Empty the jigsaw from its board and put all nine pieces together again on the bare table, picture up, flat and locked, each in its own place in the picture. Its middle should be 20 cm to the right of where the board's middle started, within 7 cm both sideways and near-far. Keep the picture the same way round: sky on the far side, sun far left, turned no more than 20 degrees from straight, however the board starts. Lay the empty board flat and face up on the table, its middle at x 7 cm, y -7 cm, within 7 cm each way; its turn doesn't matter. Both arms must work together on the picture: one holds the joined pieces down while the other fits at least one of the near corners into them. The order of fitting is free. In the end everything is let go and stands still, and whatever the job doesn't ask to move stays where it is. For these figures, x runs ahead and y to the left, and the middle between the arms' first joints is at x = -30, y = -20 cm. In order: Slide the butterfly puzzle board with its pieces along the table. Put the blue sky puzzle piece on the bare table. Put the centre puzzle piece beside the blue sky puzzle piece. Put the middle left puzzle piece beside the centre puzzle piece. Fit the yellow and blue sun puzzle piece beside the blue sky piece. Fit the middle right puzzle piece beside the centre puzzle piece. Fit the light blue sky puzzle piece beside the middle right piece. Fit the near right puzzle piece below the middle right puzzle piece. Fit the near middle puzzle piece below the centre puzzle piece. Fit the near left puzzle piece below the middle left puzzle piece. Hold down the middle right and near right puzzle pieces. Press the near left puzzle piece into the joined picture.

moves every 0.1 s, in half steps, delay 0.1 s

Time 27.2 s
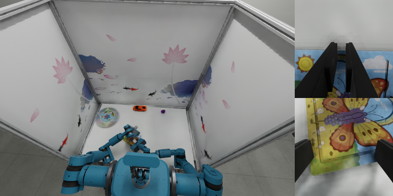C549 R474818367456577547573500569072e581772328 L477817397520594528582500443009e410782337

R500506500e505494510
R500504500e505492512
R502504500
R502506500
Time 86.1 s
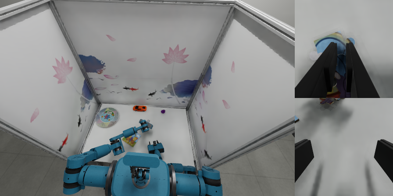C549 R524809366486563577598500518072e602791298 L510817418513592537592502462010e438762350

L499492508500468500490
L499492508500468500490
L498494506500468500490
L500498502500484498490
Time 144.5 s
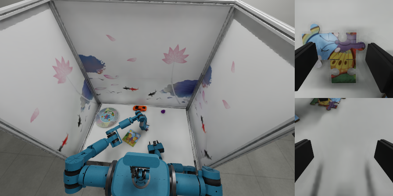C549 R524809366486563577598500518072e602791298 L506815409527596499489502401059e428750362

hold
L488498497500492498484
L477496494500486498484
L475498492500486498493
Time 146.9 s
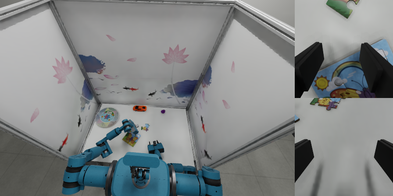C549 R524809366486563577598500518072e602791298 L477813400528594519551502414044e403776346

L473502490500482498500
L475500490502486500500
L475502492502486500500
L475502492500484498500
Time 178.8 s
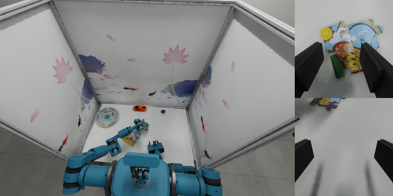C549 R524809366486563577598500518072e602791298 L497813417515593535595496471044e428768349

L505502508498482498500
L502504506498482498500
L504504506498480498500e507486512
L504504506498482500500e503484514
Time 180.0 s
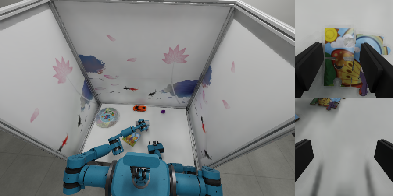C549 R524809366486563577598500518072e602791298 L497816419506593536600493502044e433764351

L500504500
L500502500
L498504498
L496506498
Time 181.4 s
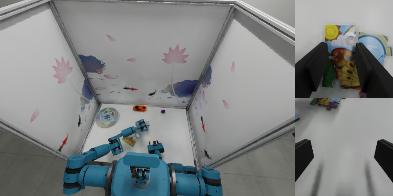C549 R524809366486563577598500518072e602791298 L497818418505593536600493504021e432764351

L500504496
L498506496
L498504498
hold
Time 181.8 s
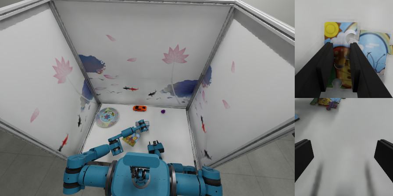C549 R524809366486563577598500518072e602791298 L497819418505593536600493504019e432765350

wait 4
L500502500
L498504498
L498506498
L500504498
L500504498
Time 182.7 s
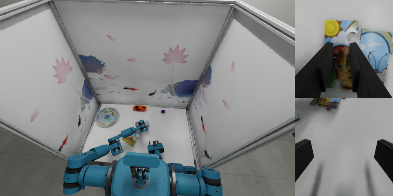C549 R524809366486563577598500518072e602791298 L497820417505593536600493504019e432765350

L500504498
L498504500
L498506500
hold
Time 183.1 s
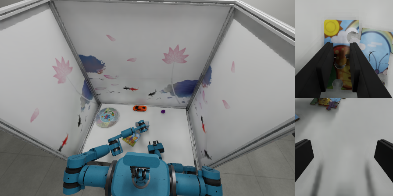C549 R524809366486563577598500518072e602791298 L497820418505593536600493504019e431765350

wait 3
L500500498
hold
L500502498
L498504498
L500504498
L500504498
L498506498
L500504498
L500504500
L498504500
L500504498
L500504498
L498504498
L498504498
hold
L500504498
hold
L498504498
L498504498
hold
L502500498
L504498498
L502490498
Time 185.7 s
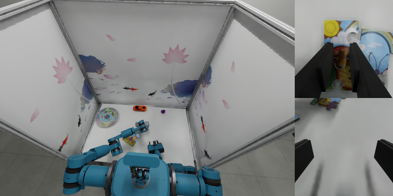C549 R524809366486563577598500518072e602791298 L497820417505593536600493504019e431765350

L502478498
L502484500
L502496502
hold
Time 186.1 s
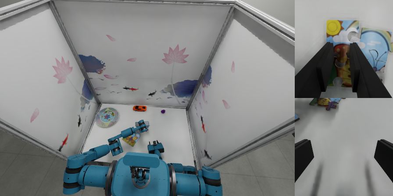C549 R524809366486563577598500518072e602791298 L497818417505593536600493504019e432765350

hold
L502500502
L502502502
L500502502
L500504502
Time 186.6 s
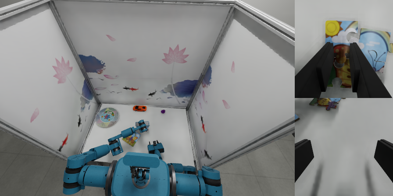C549 R524809366486563577598500518072e602791298 L497818417505593536600493504019e432765350

L500504502
L500504502
hold
hold
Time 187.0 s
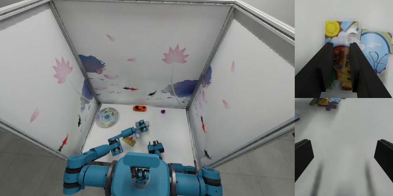C549 R524809366486563577598500518072e602791298 L497819417505593536600493504019e432765350

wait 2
L500502500
L498502498
L498504498
L496504498
hold
L498504500
L500504500
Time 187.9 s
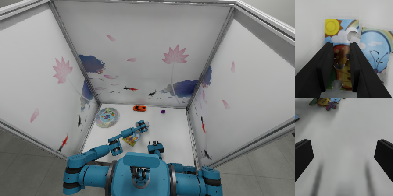C549 R524809366486563577598500518072e602791298 L497820417505593536600493504019e431765350

L500504500
L500504500
L498504500
hold
hold
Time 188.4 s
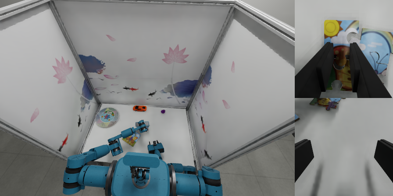C549 R524809366486563577598500518072e602791298 L497820417505593536600493504019e431766350

hold
L500502498
L498500498
L498502498
L500506500
L498504500
L498504498
L498504498
L498504498
L498504498
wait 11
L502500498
L502498498
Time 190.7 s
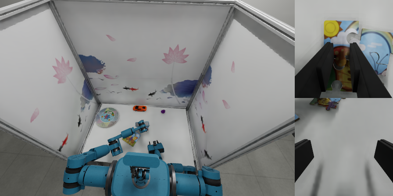C549 R524809366486563577598500518072e602791298 L497820418505593537600493504019e431765350

L502488500
L504476500
L502484500
L502496500
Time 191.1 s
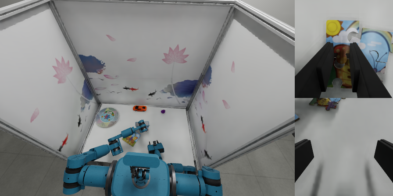C549 R524809366486563577598500518072e602791298 L497818417505593536600493504019e432765350

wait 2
L500502500
hold
L500504500
L500506502
L500506500
L500504500
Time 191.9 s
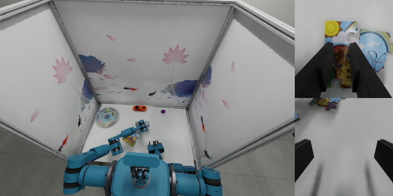C549 R524809366486563577598500518072e602791298 L497819417505593536600493504019e432765350

L500504500
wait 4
L498502500
L498502500
L496502500
L496502502
L496504500
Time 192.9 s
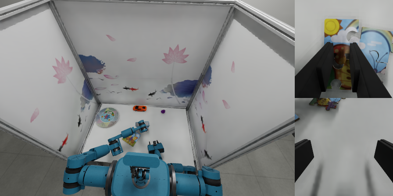C549 R524809366486563577598500518072e602791298 L497820417505593536600493504019e431765350

L498506500
L498506500
L498504500
hold
hold
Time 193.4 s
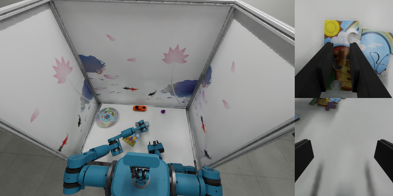C549 R524809366486563577598500518072e602791298 L497820418505593536600493504018e431765350

hold
hold
L500500498
L504498498
L504490500
L500480500
L500488500
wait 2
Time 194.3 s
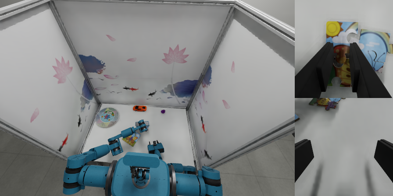C549 R524809366486563577598500518072e602791298 L497818417505593536600493504018e432765351

hold
L499498512498502500540
L500498522496502502540
L500496522496500502534
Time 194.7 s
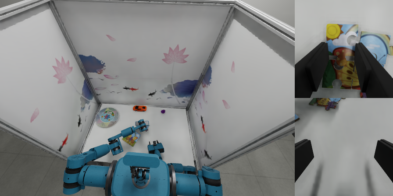C549 R524809366486563577598500518072e602791298 L496818419504594534600494503047e432763352

L500498520496500502519
L500498520496502502500
L501498518496502502500
L499498514
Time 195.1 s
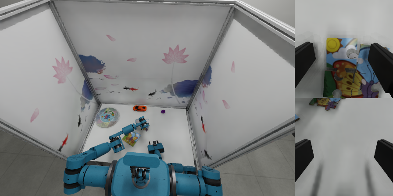C549 R524809366486563577598500518072e602791298 L496818424503595531600496503065e435758355

L499498512498500502500
L499500512
L501500510498500502500
L501502510e501476514
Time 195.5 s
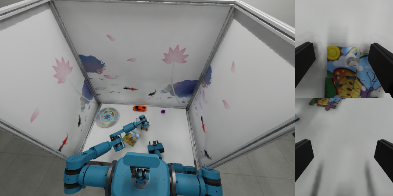C549 R524809366486563577598500518072e602791298 L496818426501595530600498503065e436754356

L501500510498502500500e499478514
L497498510
L499500508498500502500
L500502506
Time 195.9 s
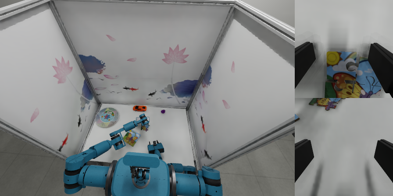C549 R524809366486563577598500518072e602791298 L496818428501596529600499502065e437751358

L502500506
L500500506
L500500504
L500500504498500500500
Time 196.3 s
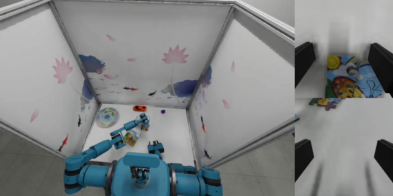C549 R524809366486563577598500518072e602791298 L496818429501596529600499502065e439749359

L500500504e505484508
L500500504
L498500506498502502500
L498500506
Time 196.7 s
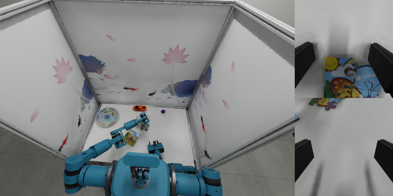C549 R524809366486563577598500518072e602791298 L496818430500596527600500502065e439747360

L498500504
L500500504
L500500504
L500500504
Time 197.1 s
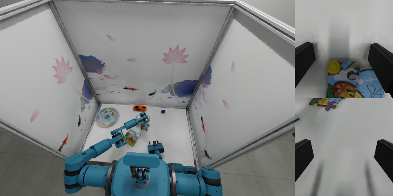C549 R524809366486563577598500518072e602791298 L496818431500596527600500501065e440745360

hold
Le506490502
Le504492502
hold
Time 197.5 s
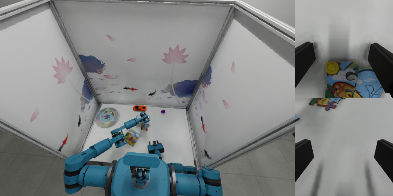C549 R524809366486563577598500518072e602791298 L497818431500596527600499501065e440744361

hold
hold
L500500500498500502460
L500500500498500502460
L502500500500500500462
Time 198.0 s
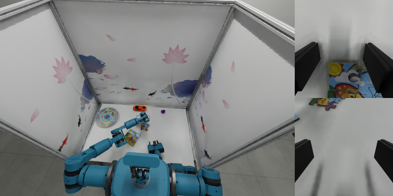C549 R524809366486563577598500518072e602791298 L496818431499597526600500502037e441744361

L500500500500500500477
L500500500500500500492
hold
hold
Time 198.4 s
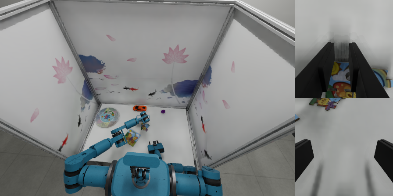C549 R524809366486563577598500518072e602791298 L497818431500596526600500501016e441744361

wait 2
L498502500
L496504498
L496504498
L496504498
L498504498
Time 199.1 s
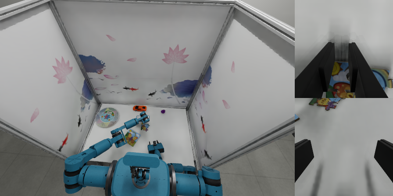C549 R524809366486563577598500518072e602791298 L496819431500597526600499501016e440745361

L496504498
L496504500
L498504500
L500504498
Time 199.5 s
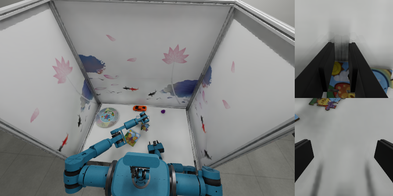C549 R524809366486563577598500518072e602791298 L496819431500597526600499501016e440745360

L500504498
L502504500
L502504500
L502504500
